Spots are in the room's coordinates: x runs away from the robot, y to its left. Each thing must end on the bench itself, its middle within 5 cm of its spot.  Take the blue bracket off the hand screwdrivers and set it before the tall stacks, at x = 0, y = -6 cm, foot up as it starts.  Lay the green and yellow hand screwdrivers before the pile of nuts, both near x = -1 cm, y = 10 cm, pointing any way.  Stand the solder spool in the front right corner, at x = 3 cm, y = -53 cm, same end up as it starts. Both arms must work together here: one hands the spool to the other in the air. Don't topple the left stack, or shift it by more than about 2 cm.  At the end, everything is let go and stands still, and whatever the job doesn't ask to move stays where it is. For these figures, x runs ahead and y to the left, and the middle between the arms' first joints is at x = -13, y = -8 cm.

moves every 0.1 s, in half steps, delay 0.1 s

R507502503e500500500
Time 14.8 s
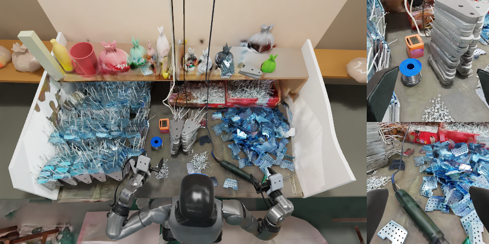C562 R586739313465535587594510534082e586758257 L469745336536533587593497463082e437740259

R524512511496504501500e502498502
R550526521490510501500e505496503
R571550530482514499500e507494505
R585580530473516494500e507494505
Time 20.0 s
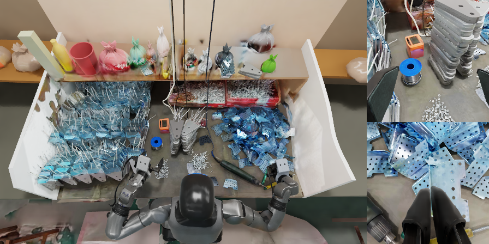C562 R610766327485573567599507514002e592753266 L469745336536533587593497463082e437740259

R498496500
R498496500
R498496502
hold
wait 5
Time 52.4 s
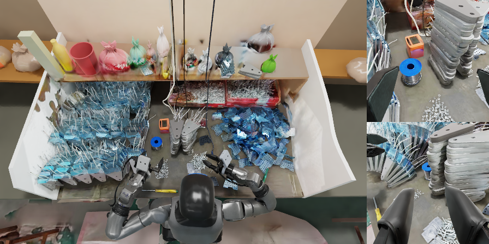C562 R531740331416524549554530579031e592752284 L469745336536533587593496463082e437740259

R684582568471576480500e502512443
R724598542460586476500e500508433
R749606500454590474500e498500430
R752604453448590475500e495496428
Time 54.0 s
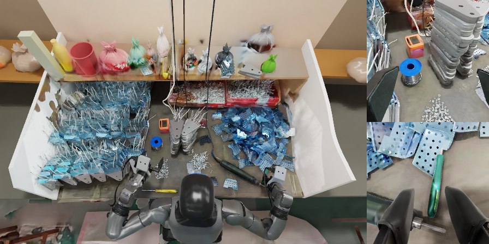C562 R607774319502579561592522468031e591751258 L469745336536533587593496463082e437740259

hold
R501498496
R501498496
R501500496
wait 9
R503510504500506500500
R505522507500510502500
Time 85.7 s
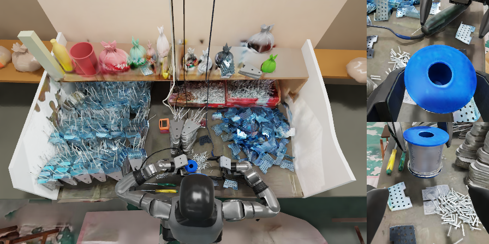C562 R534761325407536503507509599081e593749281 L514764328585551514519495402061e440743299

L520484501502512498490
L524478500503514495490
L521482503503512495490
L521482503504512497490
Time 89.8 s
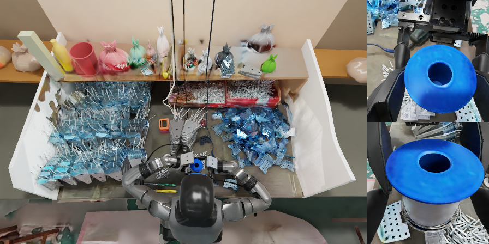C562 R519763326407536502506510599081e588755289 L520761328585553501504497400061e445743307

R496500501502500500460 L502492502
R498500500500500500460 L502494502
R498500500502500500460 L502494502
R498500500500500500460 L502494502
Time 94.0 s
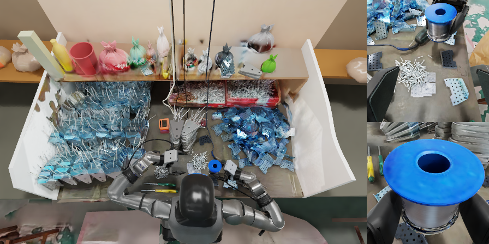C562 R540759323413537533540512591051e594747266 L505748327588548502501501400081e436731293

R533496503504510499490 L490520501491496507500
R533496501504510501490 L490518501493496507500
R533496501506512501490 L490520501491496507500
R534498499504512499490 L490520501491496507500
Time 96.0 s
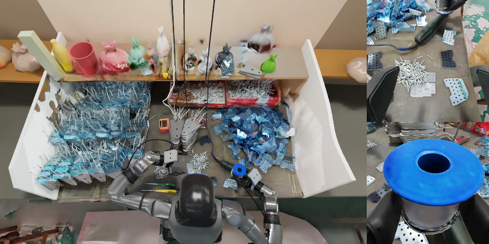C562 R568761319431537562569510571051e587746247 L505748327588548501501500400081e436731293

R537502492500512498490 L490518501493496509500
R537500492500512498490 L492520499491496509500
R537500492500512498490 L490524499489496508500
R537500492500512498490 L490524499489496508500
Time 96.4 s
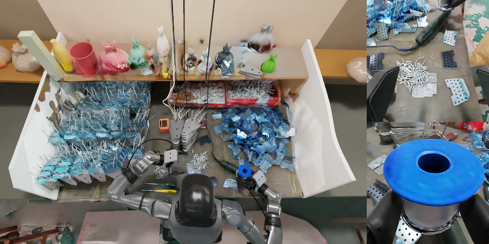C562 R574761318435537567574510566051e585746245 L505747327588548502501502400081e436731293

R535500493500512498490 L490524499489496508500
R535500493500512500490 L490522501491494507500
R535502493500512500490 L490522501491494507500
R539504492500514498490 L492522501491496507500
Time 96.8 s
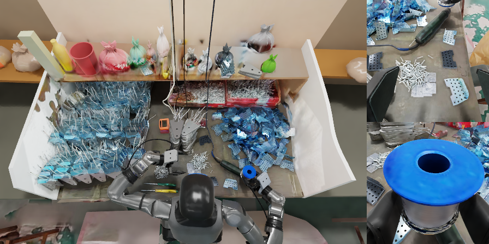C562 R579761317440537571579510561051e584746244 L505747327588548502501501400081e436731293

R539504492500514498490 L492520499491496507500
R539502492500514498490 L490522499491496507500
R537502492500512498490 L490524499491496509500
R537502492500512498490 L490520501491496507500
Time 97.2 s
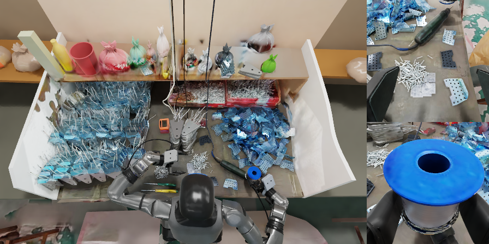C562 R585762316446537576583509555051e583747243 L505748327588548501501500400081e436731293

R531502493498510498490 L490520501493496509500
R531502493500512498490 L490522501491494507500
R534502495500512498490 L490522501491494507500
R538504494500514498490 L490522499491496507500
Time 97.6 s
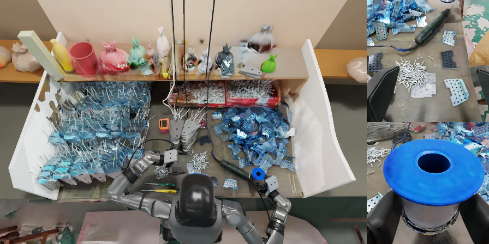C562 R590763315451537579587510549051e583747243 L505747327588548501501501400081e436731293

R540504494500514498490 L490520499491496509500
R538502494500514498490 L490520501491496509500
R540502494500514498490 L490520501491496509500
R540502494500514498490 L490524501491494507500
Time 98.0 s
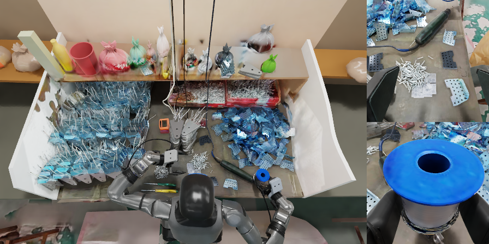C562 R595765314457538582590510542051e583748243 L505747327588548501501501400081e436731293

R540504494500514498490 L490524501491494507500
R540504494500516498490 L490520501491496507500
R540506494502516498490 L490518501493496509500
R540506494502516498490 L490520501491496509500
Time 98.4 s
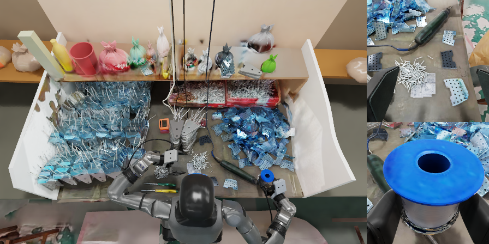C562 R600766314464537586593510535051e583749243 L505747327588547501501501400081e436731293

R540506494500514498490 L488524502491494509500
R538506494498514498490 L490524501491494507500
R534506495498512498490 L490522501491494507500
R532506497500512498490 L490518499493496507500
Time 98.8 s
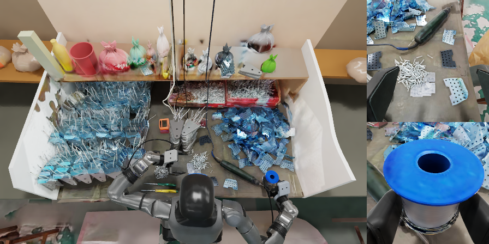C562 R606768313472537589596510526051e582750244 L505748327588548501501500400081e436731293

R534506497500512498490 L490518499493496507500
R538506496499514496490 L490518499493496507500
R538508494500514498490 L492518501491496507500
R538506496500514498490 L492520501491496509500
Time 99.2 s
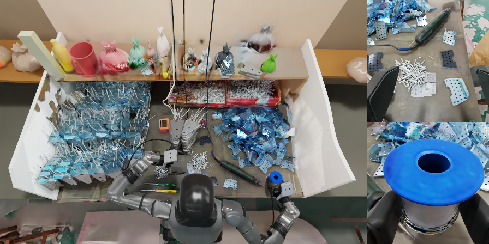C562 R611770313479536591598510518051e583751245 L505747327588547502501501400081e436731293

R538506496500514498490 L490522499491496509500
R532504495497512496490 L490526499489494508500
R532504495497512496490 L490524499489496508500
R532504497499512496490 L492518499493496507500
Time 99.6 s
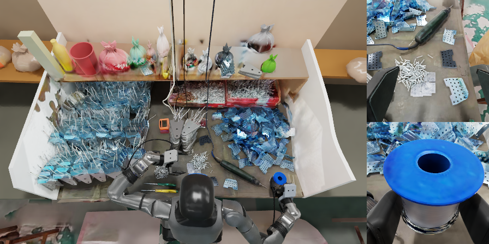C562 R616772312487536592599511510051e583753247 L505748327588548501501500400081e436731293

R536506497499514496490 L492520499491496507500
R538506496499512496490 L490522499491496507500
R538506496499512496490 L490520501491496507500
R538506496499512496490 L492520499491496507500
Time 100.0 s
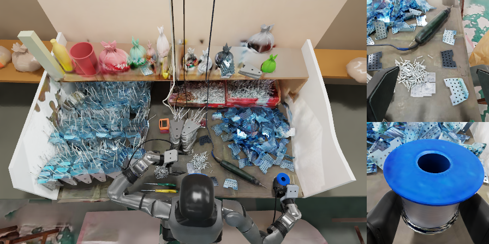C562 R621775312494536593599511502051e583754248 L505748327588548501501501400081e436731293

R532500497499510494490 L490520501493496507500
R526506498497508494490 L490522501491496507500
R522512499497506494490 L490520501491496507500
R520520499497506496490 L490520501491494509500
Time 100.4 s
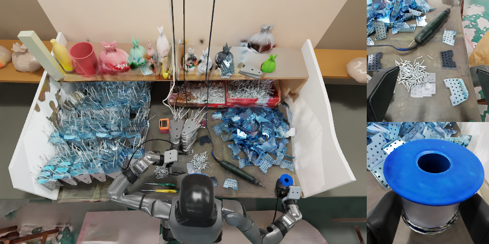C562 R626778311501537593599511494051e584755250 L505747327588547501501501400081e436731293

R520520497499506496490 L490522501491494509500
R516512496 L490522501491494509500
R510514497 L490522499491496507500
R506516499 L490522499491496507500
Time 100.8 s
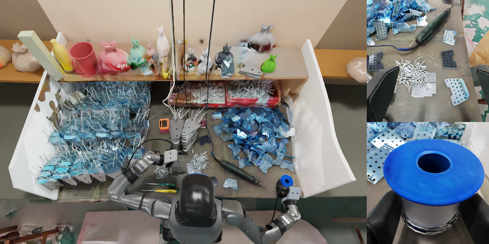C562 R628782311505537593599511490051e584758253 L505747327588548502501501400081e436731293

R502522500 L490520499491496507500
R504516497497498494490 L492518501493496507500
R503506495497498494490 L490520501491496507500
R503500495 L490520499491496509500
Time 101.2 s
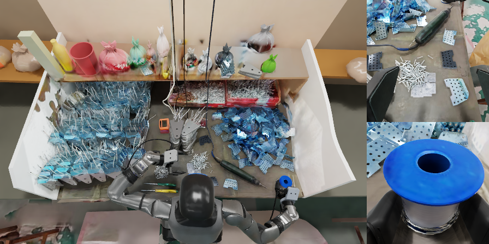C562 R628786312505536593599510490051e584760255 L505747327588548501501501400081e436731293

R503500495 L490520501491496509500
R503500495 L490522501491494509500
R503500495496498499531 L490524499491494507500
R502500498496498499531 L490524499489494508500
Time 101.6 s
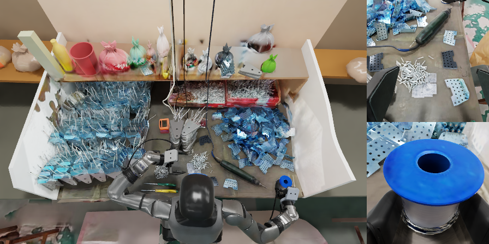C562 R628786312505535594599509491054e584760255 L505747327588548502501501400081e436731293

R501500496496498501525 L492518499493496507500
R503504492494500501506 L492518501493496507500
R503504492494500501500 L490520499491496507500
R503504492494500501500 L490520499491496507500
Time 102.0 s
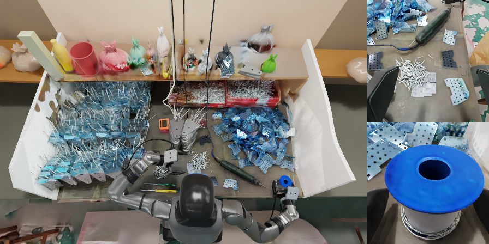C562 R628785313505534594599508492081e584760255 L505747327588548502502501400081e436731293

R503504492494500501500 L492520499491496507500
R504496483494500501500 L492520499493496507500
R502488473494500501500 L492520499491496507500
R501484467 L492520499491496507500
R500482470 L490518501491496507500
R500484470495500505500 L490522499491496507500
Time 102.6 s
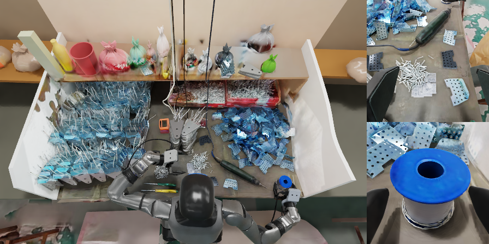C562 R628782309505535594599507492081e583758253 L505747327588548502501501400081e436731293

R498486472495500505500 L492522499491496507500
R500490474497502505500 L492522499491496507500
R501488478 L492520499491496507500
R501490478494502503500 L490520499491496509500
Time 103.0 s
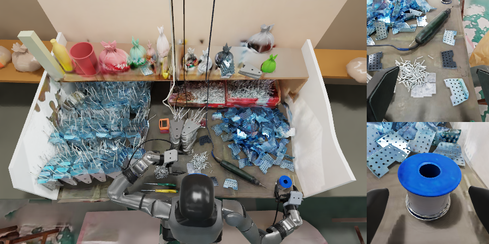C562 R628779306504534594599508492081e583756249 L505747327588548502501501400081e436731293

R501490480494502503500 L490520499491496509500
R501492480494502503500 L490522499491496507500
R501492482494502503500 L490522499491496507500
R501494482494502503500 L492520499491496507500
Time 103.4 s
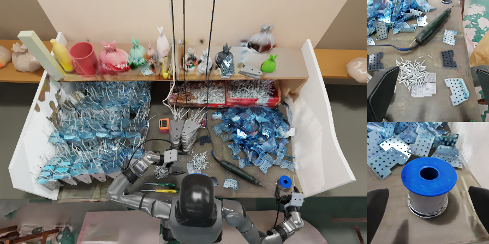C562 R627776304505534594599507492081e582755247 L505747327588548502501501400081e436731293

R501496482495502505500 L492520501493496509500
R503498481495502505500 L490520501491496509500
R501498482494502503500 L490524499489496510500
R502498484494502503500 L490524499489494508500
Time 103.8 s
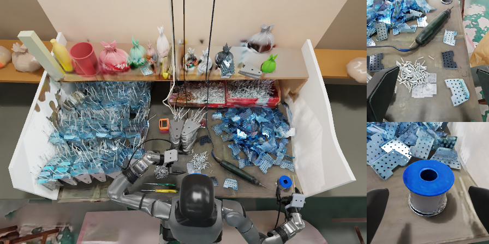C562 R627775303505534594599508492081e582754246 L505747327588548502501502400081e436731293

R502496484494502503500 L490524499491494507500
R504498483492502503500 L490522499491496507500
R504496483492502503500 L492516501493496507500
R502498484494502503500 L492518501493496507500
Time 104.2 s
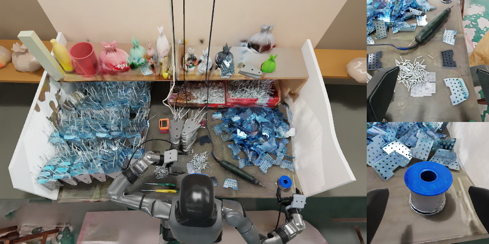C562 R627773302505534594599508492081e581753245 L505747327588548502502501400081e436731293

R502496484494500503500 L492522499491496507500
R502496484494500503500 L490522499489496508500
R504496483494502503500 L490522499491496507500
R504498487494502503500 L490522499491496507500
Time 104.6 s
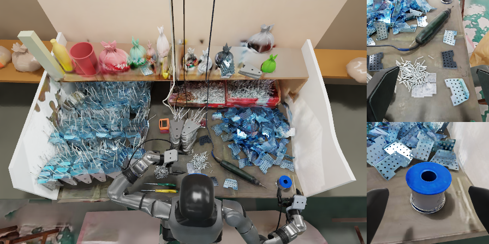C562 R627772301504534594599508493081e581752244 L505747327588548502501501400081e436731293

R502502490494502503500 L490522499491496507500
R504506487492502503500 L492520501493496509500
R502504488492502503500 L490520501491496509500
R504506487492502503500 L490522499491496509500
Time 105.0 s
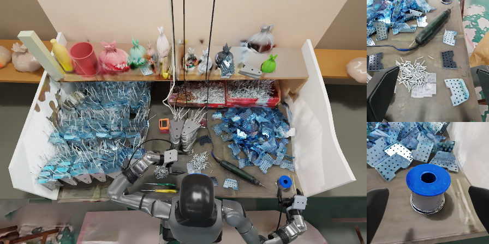C562 R627771301504533594599508493081e581752244 L505747327588547502501501400081e436731293

R504504489494502503500 L490524499489494508500
R504506489494502503500 L490522499491494507500
R502504490494502503500 L490520499491496507500
R502504490494502503500 L492518499491496507500
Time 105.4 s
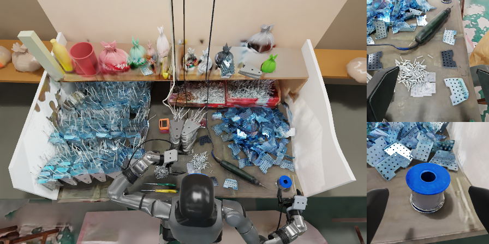C562 R627771300504534594599508492081e581752244 L505748327588548502502501400081e436731293

R503504492494502503500 L492520499491496507500
R504506489492502503500 L492522499491496507500
R504506489492502503500 L492522499491496507500
R504506489492502503500 L492522499491496507500
R504506489494502503500 L490522499491496507500
R504506489494502503500 L490522499491496507500
R504506489494502503500 L492522499491496507500
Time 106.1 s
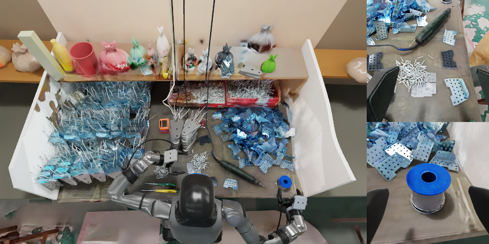C562 R627771300504534594599508493081e581752244 L505747327588548502501501400081e436731293

R502504490492502503500 L492520501491496509500
R502504490494502503500 L492520499491496509500
R502504490494502503500 L490524499489496510500
R504504489494502503500 L490524499489496508500
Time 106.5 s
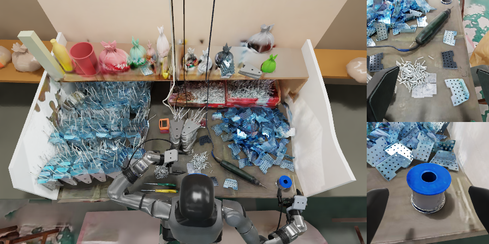C562 R627771300504534594599508493081e581752243 L505747327588548502501502400081e436731293

R504506489494502503500 L490524499491496507500
R504506489494502503500 L490524499491494507500
R505504491494502501500 L490522499491496507500
R503504492494502501500 L490518501493496507500
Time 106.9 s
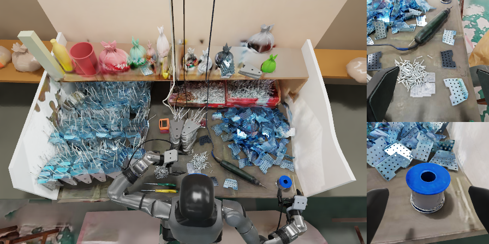C562 R627771300504534594599508492081e581752244 L505748327588548501501500400081e436731293

R502504490494502503500 L490518501493496507500
R502506490494500503500 L492520501493496507500
R504506489492502503500 L490520501491496509500
R504506489492502503500 L490520501491496509500
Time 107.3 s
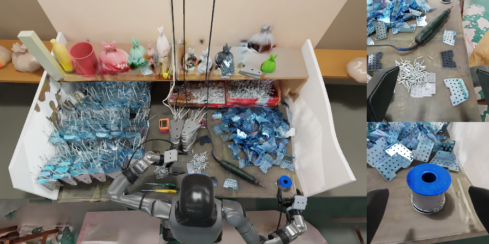C562 R627771300504533594599508493081e581752244 L505747327588547501501501400081e436731293

R502504490492502501500 L490524499491494509500
R502504490494502503500 L490524499489494508500
R504506489494502503500 L490520499491496507500
R504506489494502503500 L492518501493496507500
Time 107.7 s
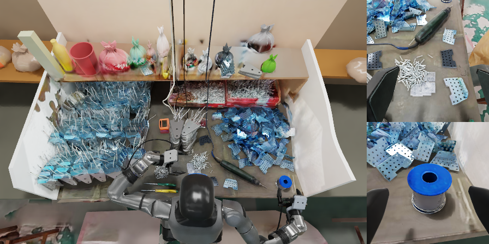C562 R627771300504534594599508493081e581752243 L505748327588548501502500400081e436731293

R504506489494502503500 L492518499493496507500
R504504489494502501500 L492520501493496507500
R504504489494502501500 L492520499493496507500
R504504489494502501500 L490520501491496507500
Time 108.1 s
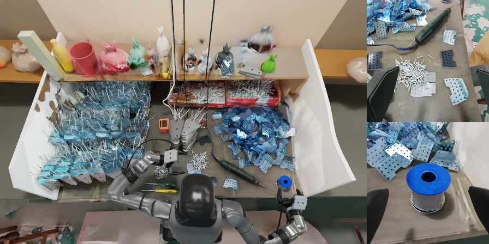C562 R627771300504534594599508493081e581752244 L505748327588548501501500400081e436731293

R504506489492502503500 L490520501491496507500
R504506489492502503500 L490520501491496507500
R504506489492502503500 L490522501491494509500
R502506490492502503500 L490522501491494509500
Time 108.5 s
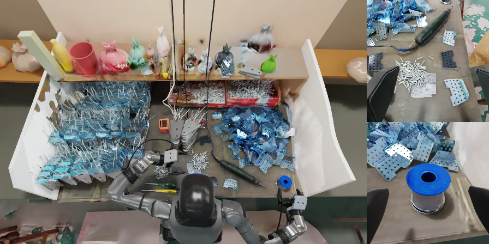C562 R627771300504534594599508493081e581752244 L505747327588547501501501400081e436731293

R502506490494502503500 L490522499491496509500
R503504493 L490522499491496507500
R503502493 L490522499491496507500
R503502493 L490522499491496507500
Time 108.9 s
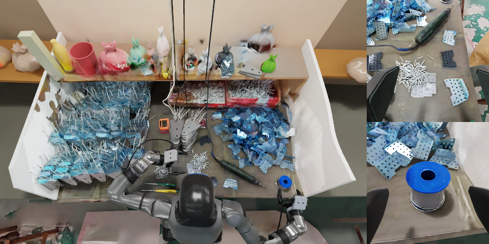C562 R627772300504535594599509492081e581751243 L505747327588548501501501400081e436731293

R501502494 L490520501493496509500
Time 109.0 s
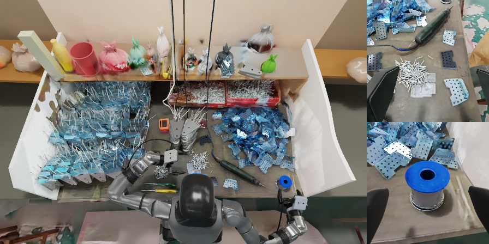C562 R627772300504535594599509492081e581751243 L505747327588548501501501400081e436731293

done
